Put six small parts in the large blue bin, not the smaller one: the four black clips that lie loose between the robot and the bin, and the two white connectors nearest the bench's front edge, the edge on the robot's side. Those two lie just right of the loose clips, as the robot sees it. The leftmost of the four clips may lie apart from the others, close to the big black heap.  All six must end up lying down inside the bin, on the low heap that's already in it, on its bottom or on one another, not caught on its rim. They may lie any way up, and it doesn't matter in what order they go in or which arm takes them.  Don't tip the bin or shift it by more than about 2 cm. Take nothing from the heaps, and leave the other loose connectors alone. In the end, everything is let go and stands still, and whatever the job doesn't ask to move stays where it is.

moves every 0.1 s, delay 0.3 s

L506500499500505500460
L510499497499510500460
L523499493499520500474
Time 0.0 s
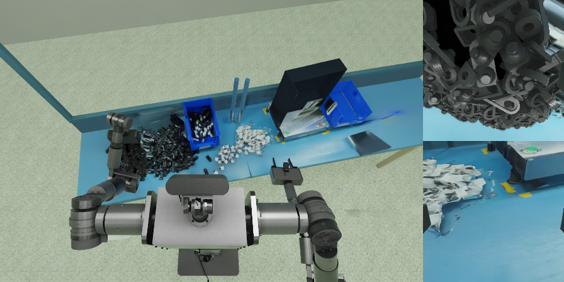C563 R597801371501536593600503497080e603776220 L382800391498600500600502503080e377777333

L534499490500528501489
L539500486500532501500
L540500482499534500500e494499501
L538499479499534500500e491498502
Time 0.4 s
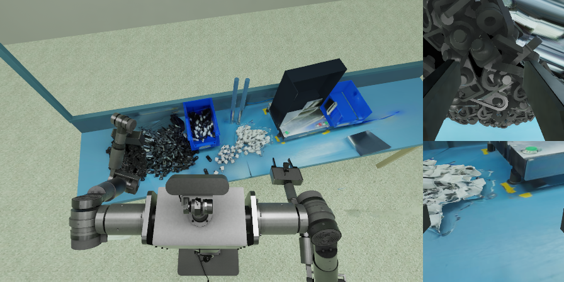C563 R597801372501536593600503497080e603776220 L390800390499600500598501481036e378777334

L534499478500535501500
L535502476500534501500
L534504474499534501500
L532508472499535501500e488495505
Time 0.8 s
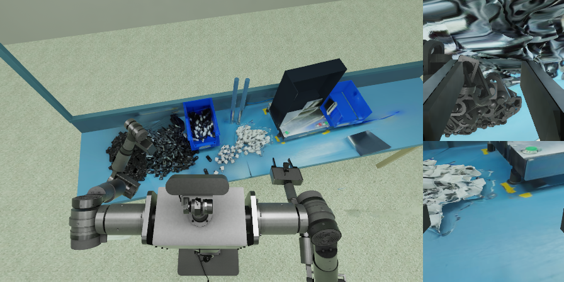C563 R597801372501536593600503497080e603776220 L408800382500600500576500435034e377777333

L531510472500534501500e484493506
L525513472500534502500
L526515471499535501500
L525517471499533501500
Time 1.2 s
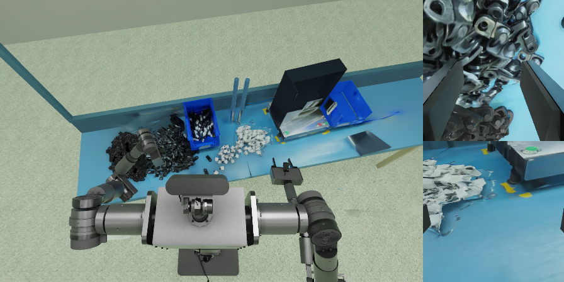C563 R597801372501536593600503497080e603776220 L425802370501600500534499406034e377777334

L523517472500531501500
L518515477500526501500
L513512482500521501500e513511489
L507508488500514501500e516514485
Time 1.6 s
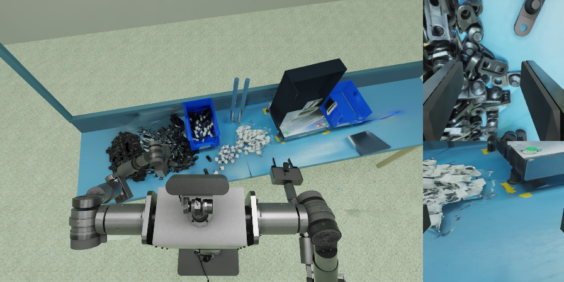C563 R597801372501536593600503497080e603776220 L437808359501600500484500401034e376777334

L506506490499508501500
L501503495499504501500
L498500499e503503496
L497500500e503503496
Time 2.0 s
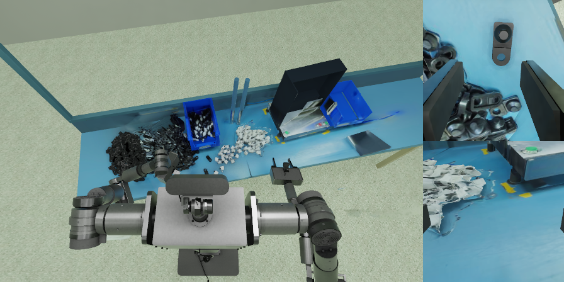C563 R597801372501536593600503497080e603776220 L443813351501600499458500409034e380781331

L498500499
L497500500
L497500500
L498500500
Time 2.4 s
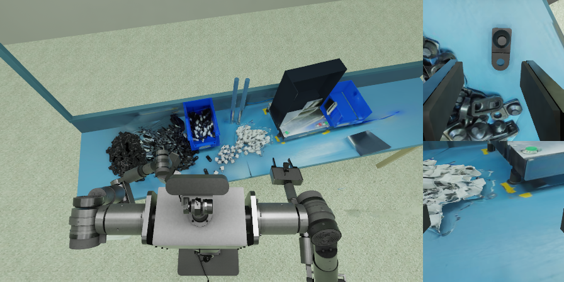C563 R597801372501536593600503497080e603776220 L444813351501600499457500410034e381781330

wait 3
L499506499
L498511498500501500500
L497519495500502500500e500513478
L496526495500502501500e501517471
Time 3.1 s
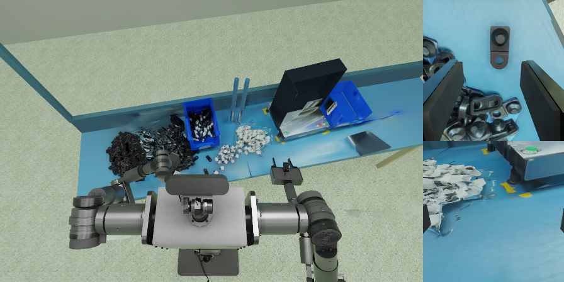C563 R597801372501536593600503497080e603776220 L444813351501600499456500410034e381782329

L499526493
L499522496
L498517498e506511478
L499514499e511513475
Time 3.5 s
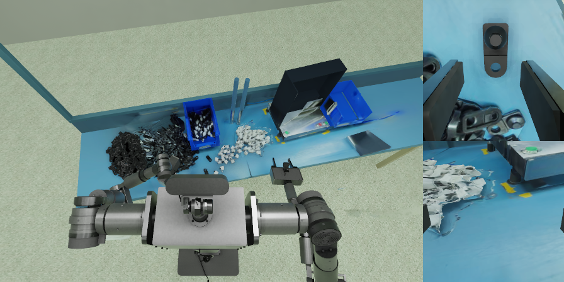C563 R597801372501536593600503497080e603776220 L443822350500600500454500411034e381786322

L503510496
L501506498
L500502500e507505489
Le508505490
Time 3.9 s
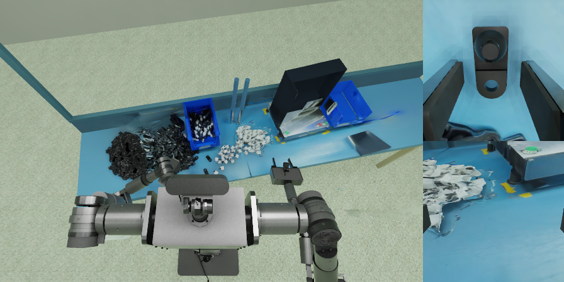C563 R597801372501536593600503497080e603776220 L442829349499600499454499411034e382790315

L502501498
hold
hold
hold
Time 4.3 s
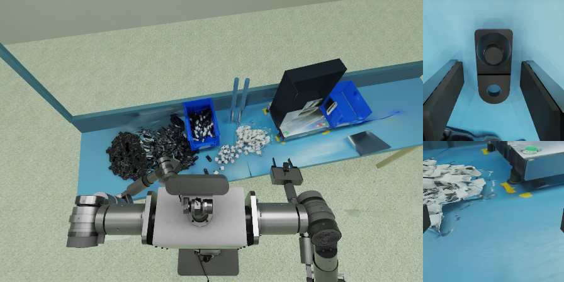C563 R597801372501536593600503497080e603776220 L442829350500600500454500411034e384791312

hold
L500500500500500500466
L500500500500500500466
L500500500500500500483
L500500500500500500483
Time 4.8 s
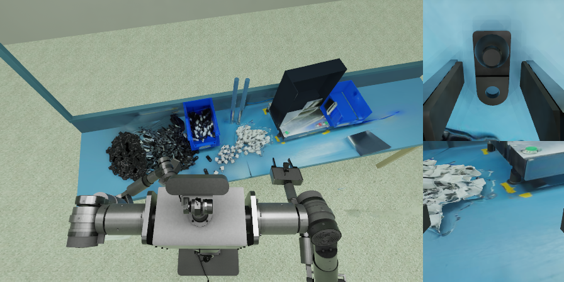C563 R597801372501536593600503497080e603776220 L442830350500600500454500411026e384791312

L500500500500500499483
hold
hold
L501491500
L501482500
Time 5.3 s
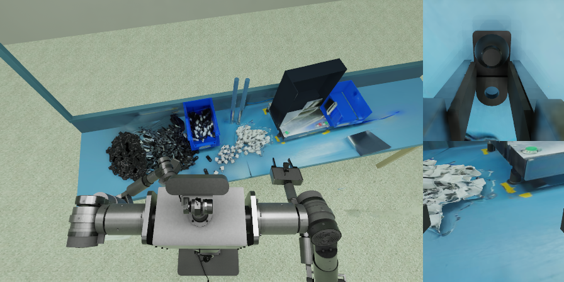C563 R597801372501536593600503497080e603776220 L442830350500600500454500411018e384791312

L509466505500497500490
L516452511501493500490e547493518
L533452521501488498490e558487523
L545458525500484497490
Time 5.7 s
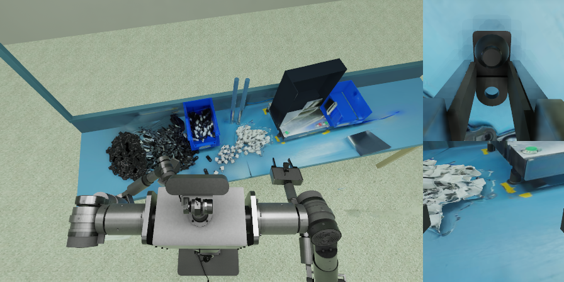C563 R597801372501536593600503497080e603776220 L442825349499600498455498411018e388790314

L551469531501484498490
L554479534501484499490
L553484536501484499490e530466536
L551486538500484499490e523462539
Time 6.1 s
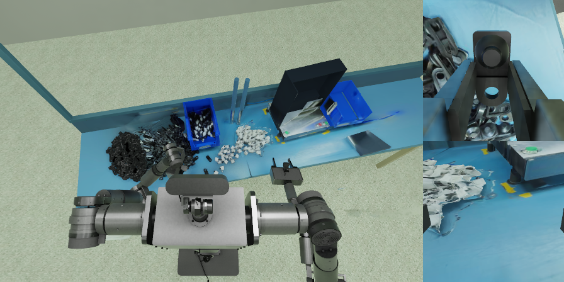C563 R597801372501536593600503497080e603776220 L455807358499600499473498404018e409784323

L537488549501485501490
L534489554501484500490
L520491557500487500490e500451544
L504492564501491501490e495450541
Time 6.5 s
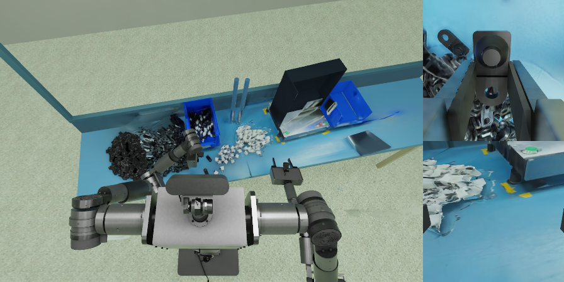C563 R597801372501536593600503497080e603776220 L476802373500600499499499400018e422770337

L494501565502495501490
L489508563
L490522547e496466520
L492533534e498474514
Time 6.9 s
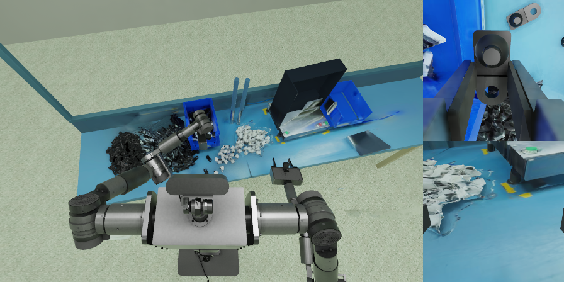C563 R597801372501536593600503497080e603776220 L485800398500600499515499401018e426751352

L492532521
L495529508
L500520502
L499513500
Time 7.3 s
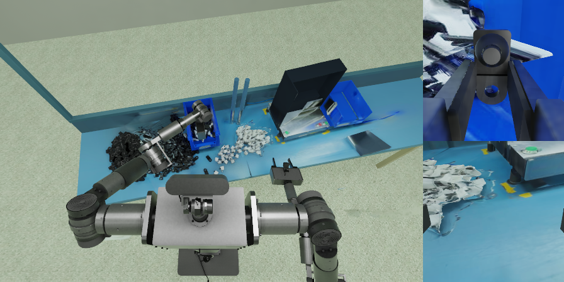C563 R597801372501536593600503497080e603776220 L481811416500600500516500401018e425739359

L500506500
hold
hold
hold
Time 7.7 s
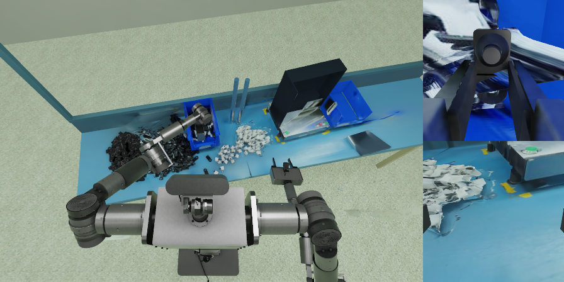C563 R597801372501536593600503497080e603776220 L480818418499600500517500401018e427738359

L501500501500500499517
L501500500500500499517
L500500500500500500507
hold
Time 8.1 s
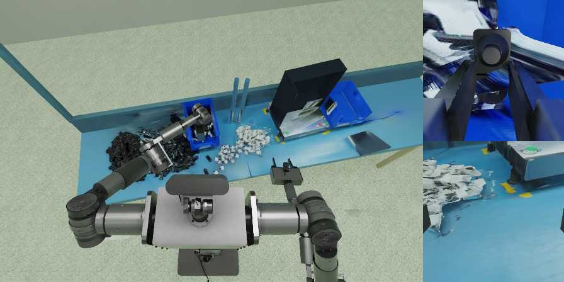C563 R597801372501536593600503497080e603776220 L480819418500600500517500401022e427738359

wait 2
L500492498
L501484496
L502468491
L502454486
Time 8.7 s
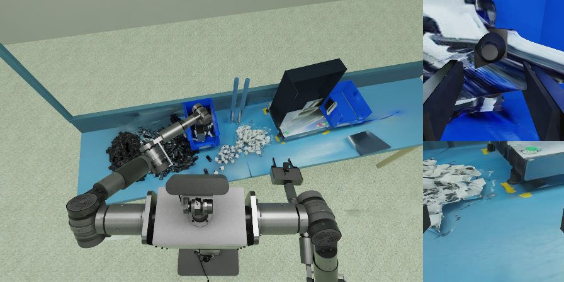C563 R597801372501536593600503497080e603776220 L481818417500600500516500401034e426739359

L505452477
L507453468e488500504
L509469457503495495500e482520496
L508482450506489492500
